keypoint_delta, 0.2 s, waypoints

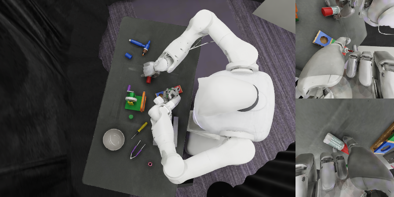R 13 1387 453, 2 99 15, 99 1 -17, 41, tips -53 -64 200, -52 -114 198, -28 -72 101, -7 -73 95, 13 -82 86. L 137 1266 324, -11 33 94, 98 -11 15, 18, tips -45 76 193, -44 102 192, -26 75 101, -7 77 96, 12 80 85. Camera 1402, 0 98 21, 100 0 0

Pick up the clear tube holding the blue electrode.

R500470498496500505504500503t500500500i500500500 L501500500502500501493501499t500501500i500499500m500500500
